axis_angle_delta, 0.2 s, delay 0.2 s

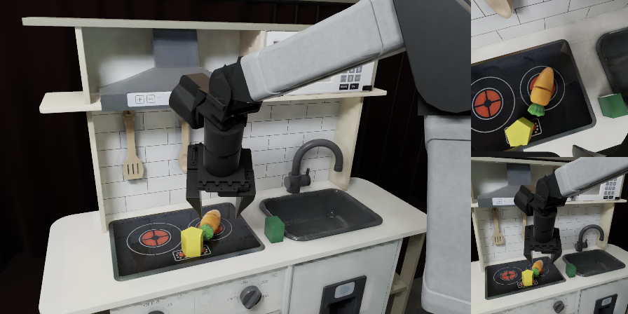R 356 154 92, 51 -13 -85, -28 -96 -1, 60. Camera -153 330 412, 86 -34 -37, -36 -93 3

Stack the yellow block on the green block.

position: -0.2 4.0 -0.5; rotation: -0.15 -0.16 -0.98 9.1; gripper: 5.9
